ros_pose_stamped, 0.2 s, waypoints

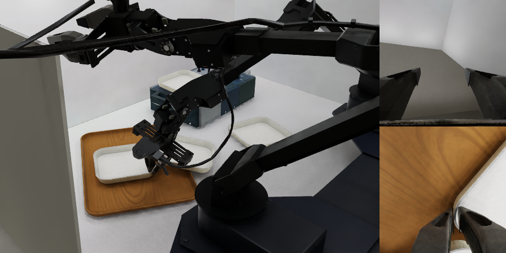R 317 196 31, 37 8 -93, 90 23 38, 4. L 302 382 414, 96 27 -8, -28 94 -19, 68. Camera -327 742 604, 61 -64 -48, -72 -69 0
right_pose: {position: {x: 0.3168, y: 0.1958, z: 0.0310}, orientation: {x: 0.604, y: 0.774, z: 0.148, w: 0.121}}
right_gripper: {position: 0.0035}
left_pose: {position: {x: 0.3017, y: 0.3822, z: 0.4135}, orientation: {x: -0.168, y: 0.715, z: 0.028, w: 0.678}}
left_gripper: {position: 0.0680}

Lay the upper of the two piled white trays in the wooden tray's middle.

right_pose: {position: {x: 0.3123, y: 0.1951, z: 0.0280}, orientation: {x: 0.602, y: 0.775, z: 0.149, w: 0.121}}
right_gripper: {position: 0.0000}
left_pose: {position: {x: 0.3016, y: 0.3824, z: 0.4137}, orientation: {x: -0.168, y: 0.714, z: 0.028, w: 0.679}}
